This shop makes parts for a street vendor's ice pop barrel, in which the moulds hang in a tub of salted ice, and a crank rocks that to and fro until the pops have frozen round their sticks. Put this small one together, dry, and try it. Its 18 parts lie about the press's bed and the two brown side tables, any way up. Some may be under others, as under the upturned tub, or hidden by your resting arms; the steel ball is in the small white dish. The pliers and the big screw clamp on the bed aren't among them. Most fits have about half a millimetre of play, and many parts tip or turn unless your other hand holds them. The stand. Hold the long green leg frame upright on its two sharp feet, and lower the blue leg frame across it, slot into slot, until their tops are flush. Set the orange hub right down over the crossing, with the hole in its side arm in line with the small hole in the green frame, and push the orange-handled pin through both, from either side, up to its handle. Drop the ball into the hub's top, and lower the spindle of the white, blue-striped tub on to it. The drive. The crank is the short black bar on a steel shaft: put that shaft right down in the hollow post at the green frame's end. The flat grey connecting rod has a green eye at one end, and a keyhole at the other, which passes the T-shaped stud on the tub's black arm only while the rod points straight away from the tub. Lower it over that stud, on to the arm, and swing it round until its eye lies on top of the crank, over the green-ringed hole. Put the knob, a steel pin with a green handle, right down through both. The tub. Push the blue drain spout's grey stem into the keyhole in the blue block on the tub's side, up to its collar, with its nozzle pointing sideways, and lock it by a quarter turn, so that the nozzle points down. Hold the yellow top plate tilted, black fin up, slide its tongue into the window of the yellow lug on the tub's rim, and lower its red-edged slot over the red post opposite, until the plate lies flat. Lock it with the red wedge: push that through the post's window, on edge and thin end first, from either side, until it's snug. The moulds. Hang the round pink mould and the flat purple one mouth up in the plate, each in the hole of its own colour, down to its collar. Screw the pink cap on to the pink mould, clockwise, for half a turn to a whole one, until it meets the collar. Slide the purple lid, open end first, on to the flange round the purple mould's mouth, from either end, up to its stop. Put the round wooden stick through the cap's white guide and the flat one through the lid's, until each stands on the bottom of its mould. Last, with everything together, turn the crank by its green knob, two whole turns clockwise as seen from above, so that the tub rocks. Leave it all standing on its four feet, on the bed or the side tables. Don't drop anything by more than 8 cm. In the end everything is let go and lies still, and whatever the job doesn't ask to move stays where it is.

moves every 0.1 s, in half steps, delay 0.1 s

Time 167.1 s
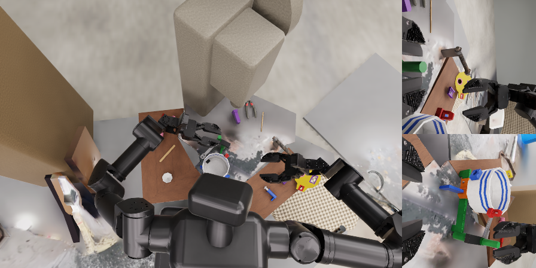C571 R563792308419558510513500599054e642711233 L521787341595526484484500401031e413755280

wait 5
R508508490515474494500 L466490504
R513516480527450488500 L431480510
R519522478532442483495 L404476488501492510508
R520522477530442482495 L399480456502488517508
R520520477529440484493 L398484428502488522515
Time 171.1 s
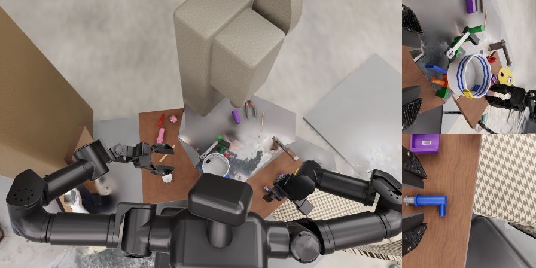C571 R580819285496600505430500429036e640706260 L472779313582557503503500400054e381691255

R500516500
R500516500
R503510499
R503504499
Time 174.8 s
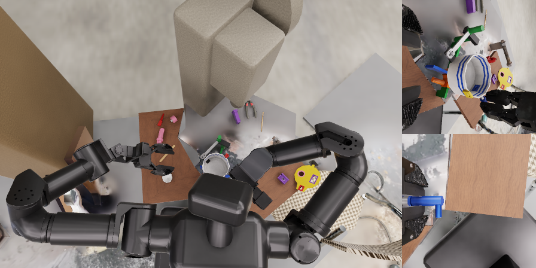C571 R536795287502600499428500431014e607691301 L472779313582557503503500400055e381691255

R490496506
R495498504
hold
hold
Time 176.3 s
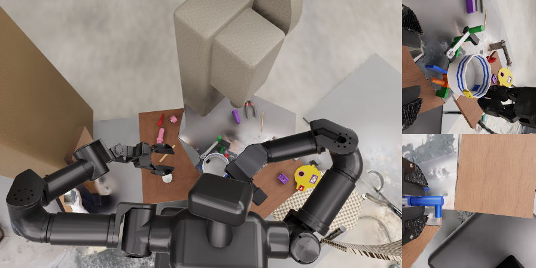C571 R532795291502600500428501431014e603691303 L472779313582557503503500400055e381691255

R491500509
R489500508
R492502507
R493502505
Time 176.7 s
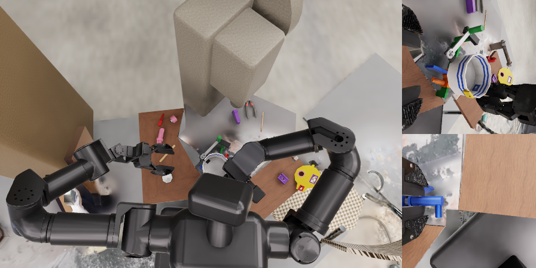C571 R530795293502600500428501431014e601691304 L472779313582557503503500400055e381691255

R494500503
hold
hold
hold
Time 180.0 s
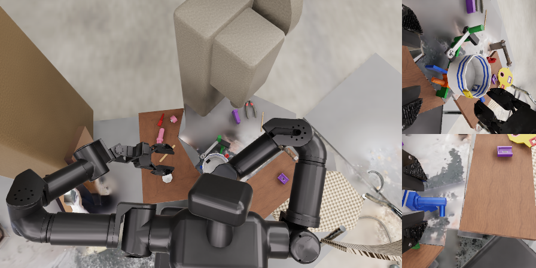C571 R528789291531592526435540436029e577691310 L472779313582557503503500400055e381691255

R572492503464500540500
R576504503458500543500
R566508509458504543500
R552508513458504543500
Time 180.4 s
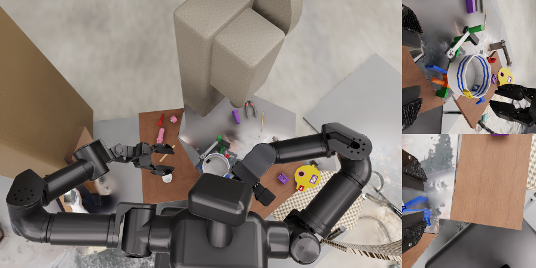C571 R540787291501600500430501429029e611691297 L472779313582557503503500400055e381691255

R534510512457502545500
R524510515457504545500
R505508516457504545500
R490506518457504545500
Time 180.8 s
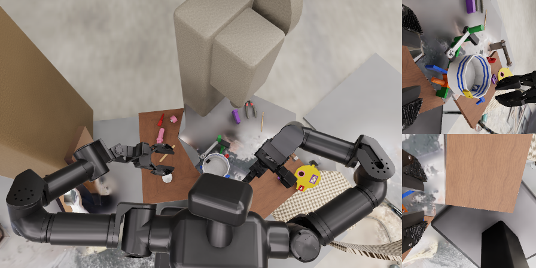C571 R546789293469590470437457435029e626701285 L472779313582557503503500400055e381691255

R471506516457504545500e483548518
R458506514454502546500e469544531
R444508515452500549500
R432510515452500551500
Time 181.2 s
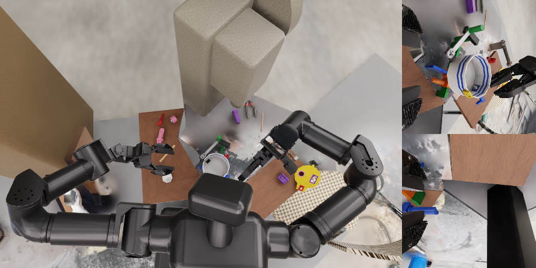C571 R541790296445565447455424453029e623711288 L472779313582557503503500400055e381691255

R454510509469502531500
R487510502489502508500
hold
hold
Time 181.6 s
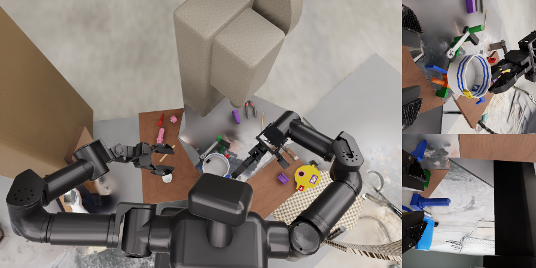C571 R534791298435544438470410468029e617718293 L472779313582557503503500400055e381691255

hold
hold
R489504492504500497500
R483508486506500497500
R483504481505500498500
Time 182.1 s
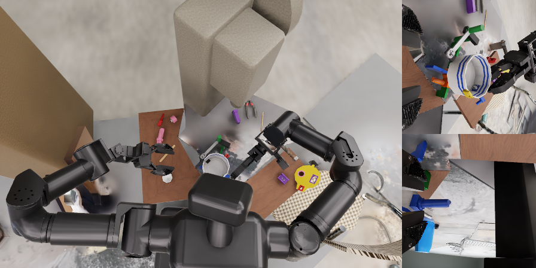C571 R533792297435546439469411467029e617719293 L472779313582557503503500400055e381691255

R487506486505500498500
R488504489
R488504489
R490506490
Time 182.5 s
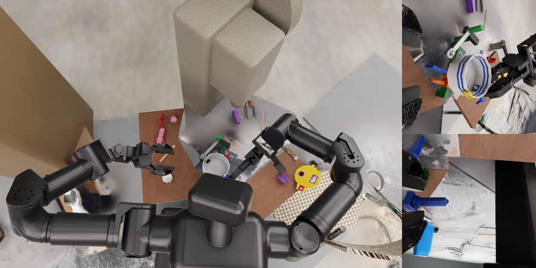C571 R530793294436548441468413464029e617719292 L472779313582557503503500400055e381691255

R490506490500500500500
R490504492
R494500494
R496498498
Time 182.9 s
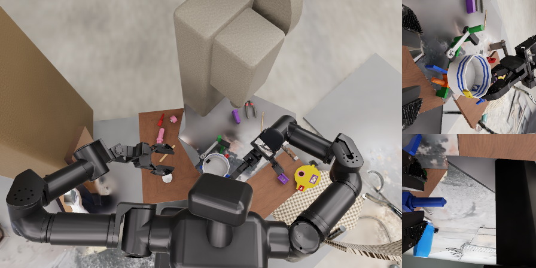C571 R529794293436549441467413464029e617720292 L472779313582557503503500400055e381691255

R496498498502500501471
R498500499502500501471
R498498499500500500479
R500500500500500500488
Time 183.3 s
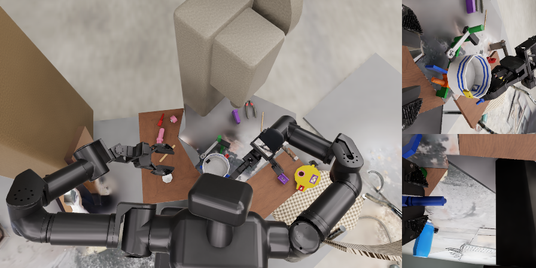C571 R528794293436549441468413463013e617720292 L472779313582557503503500400055e381691255

R500500500500500500488
R500500500500500500488
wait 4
R500500500515502485490
R500502500528502470490
R503498504535500465490
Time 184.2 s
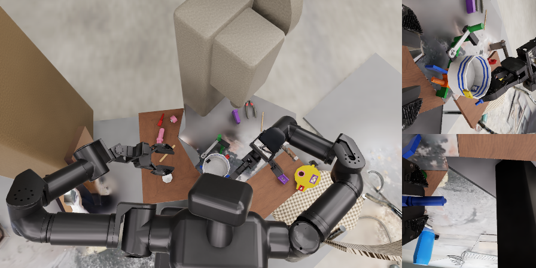C571 R528795292439557445460418459014e618718291 L472779313582557503503500400055e381691255

R503498504535500465490
R504498502534500466490
R504500502535500465490
R502500501535500465490
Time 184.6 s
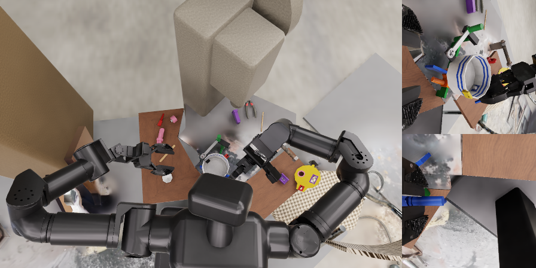C571 R528795293456582463441443443014e619711292 L472779313582557503503500400055e381691255

R501500498534498466490
R503500499535500465490
R501498498535500465490e459454532
R500498500534500466490e445458538
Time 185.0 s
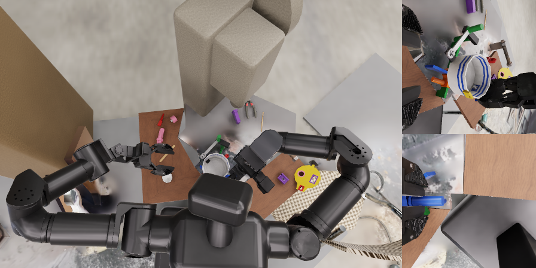C571 R529795293480597485430475433014e614703296 L472779313582557503503500400055e381691255

R502498501535500465490
R501498498520498479490
R499498497506498494490
hold
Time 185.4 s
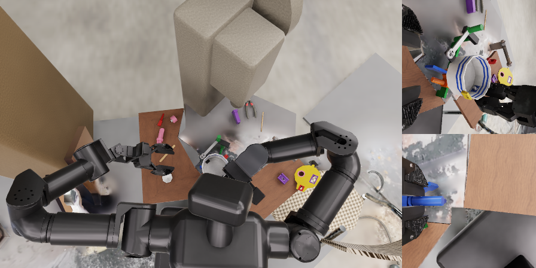C571 R529795293498600503428500431014e605698302 L472779313582557503503500400055e381691255

hold
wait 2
R500500500500500500517
R500500500500500500517
R500500500500500500515
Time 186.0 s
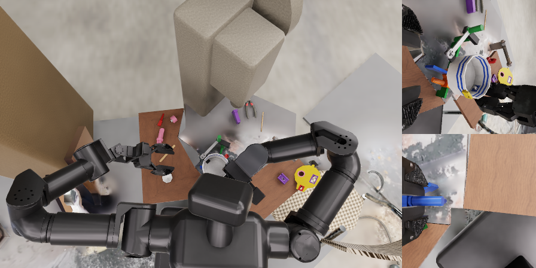C571 R529795293498600503428501431019e605698303 L472779313582557503503500400055e381691255

R500500500500500500507
hold
hold
hold
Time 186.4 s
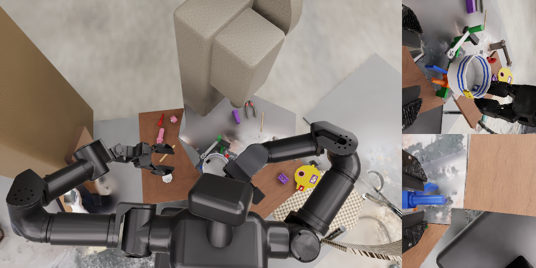C571 R529795293498600503428501431029e606697302 L472779313582557503503500400055e381691255

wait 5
R501466498
R504430497
R534448480505512516500
R567486457505526528500
R592516425500534534500
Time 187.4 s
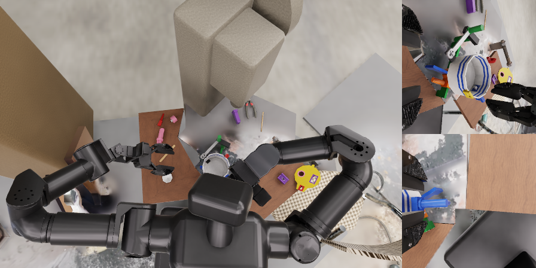C571 R534786292491599506423497436029e616695291 L472779313582557503503500400055e381691255

R595528422499536536500
R601532423497538539500
R605530434498540540500
R614532446500546541500e431578136
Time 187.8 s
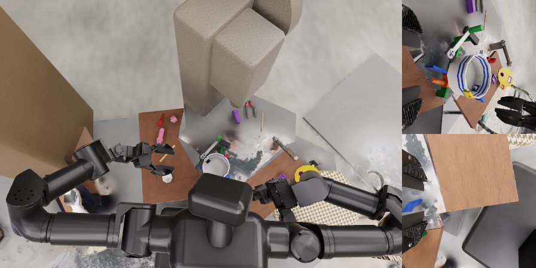C571 R553791280468594512414476456029e640707241 L472779313582557503503500400055e381691255

R623534451499548543500e361586180
R631536465500552546500e338574258
R640536474500556550500e354548333
R651538483501560553495e395524397
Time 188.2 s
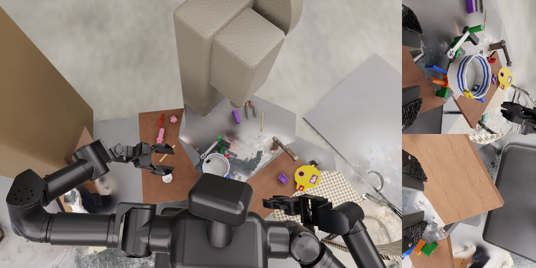C571 R572796274449583524414454477029e625719191 L472779313582557503503500400055e381691255

R658540486500560555495e439514446
R655544496500558550500e482518490
R640544511499552543500
R623536529500544541500
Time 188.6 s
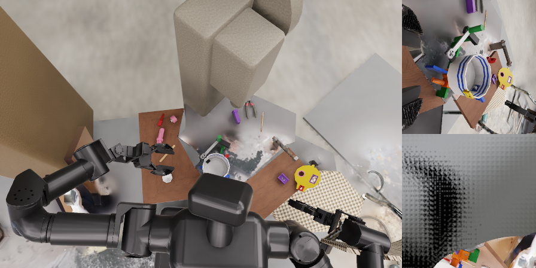C571 R600803274436561547433426505025e615724182 L472779313582557503503500400055e381691255

R624538536499544538500
R621534546502542538500
R617534548502542538500
R570524530500524521500
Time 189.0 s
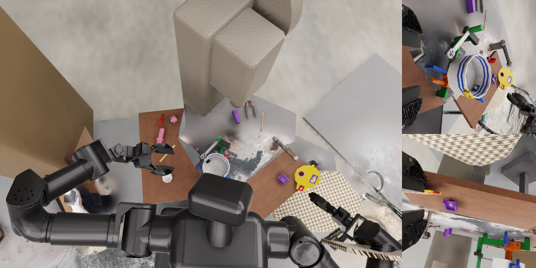C571 R623808282438541567461410519025e622732193 L472779313582557503503500400055e381691255

R524514506497508505500e513500518
Re506490501
R501504494
R501504494
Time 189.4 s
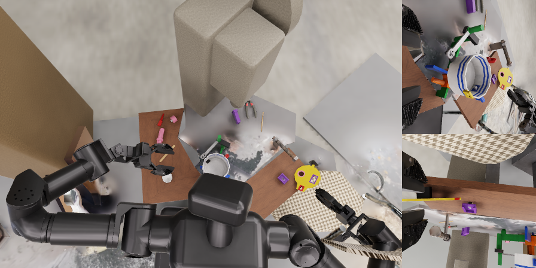C571 R629810285440538571468408522025e626734199 L472779313582557503503500400055e381691255

R500502496
hold
hold
hold
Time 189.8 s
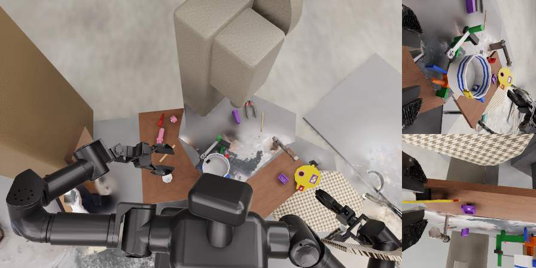C571 R629811285440538571468408523025e625734199 L472779313582557503503500400055e381691255

hold
R489508517501502498500
R480514528500502496500
R474512531
R484504521
